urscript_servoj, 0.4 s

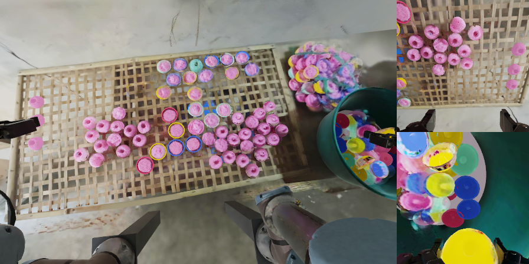R joints 14 -101 125 -121 -62 -74, 348 -637 214, 50 0 -87, 0 100 0, 72. L joints 83 -117 120 -122 -86 -6, 433 402 352, 50 0 -86, 0 100 0, 86. Camera 262 -2 800, 24 -6 -97, -10 -99 4
servoj([0.2381, -1.7650, 2.1824, -2.1116, -1.0750, -1.2923]) # right
rq_move(46) # right
servoj([1.4442, -2.0418, 2.0906, -2.1346, -1.5085, -0.0963]) # left
rq_move(3) # left

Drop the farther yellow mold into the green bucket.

servoj([0.2357, -1.7597, 2.1891, -2.1236, -1.0760, -1.2941]) # right
rq_move(161) # right
servoj([1.4442, -2.0414, 2.0906, -2.1346, -1.5085, -0.0975]) # left
